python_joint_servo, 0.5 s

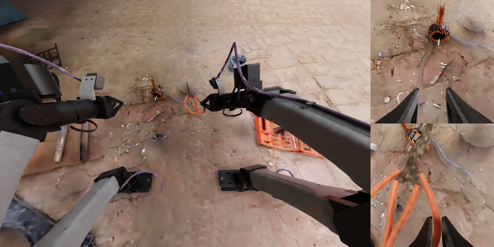R joints 11 80 50 -24 -35 4, 315 -91 156, 35 66 -67, 42 -75 -51, 9. L joints 16 59 53 -48 25 13, 278 255 222, 64 -25 -73, -16 -97 20, 28. Camera 57 -2 560, 37 -1 -93, -2 -100 0
right.servo_j([0.190, 1.404, 0.870, -0.425, -0.618, 0.067])
right.gripper.move(0.009)
left.servo_j([0.278, 1.028, 0.931, -0.833, 0.431, 0.220])
left.gripper.move(0.028)

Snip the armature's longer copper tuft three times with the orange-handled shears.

right.servo_j([-0.068, 1.317, 0.777, -0.538, -0.795, -0.126])
right.gripper.move(0.000)
left.servo_j([0.333, 1.060, 0.972, -0.879, 0.455, 0.295])
left.gripper.move(0.027)
